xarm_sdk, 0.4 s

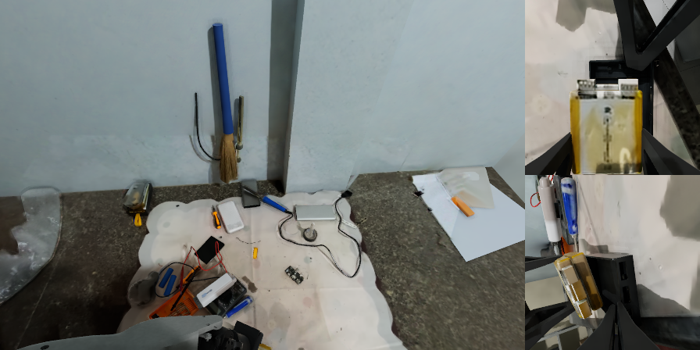R 243 20 24, 56 69 -45, -28 -36 -89, 2. L 286 77 53, 5 -38 -93, -91 36 -19, 51. Base. Camera 159 60 850, 69 0 -72, 0 -100 0
right.set_servo_cartesian([242.6, 20.4, 23.7, -116.9, -0.4, -38.8])
right.set_gripper_position(23)
left.set_servo_cartesian([286.1, 77.4, 53.2, -168.2, -19.0, -115.2])
left.set_gripper_position(480)
base.move(0.0, 0.0, 0.0)

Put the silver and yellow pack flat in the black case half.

right.set_servo_cartesian([241.8, 17.7, 20.1, -118.1, -0.2, -39.0])
right.set_gripper_position(25)
left.set_servo_cartesian([275.5, 78.4, 43.6, -168.5, -19.4, -114.8])
left.set_gripper_position(386)
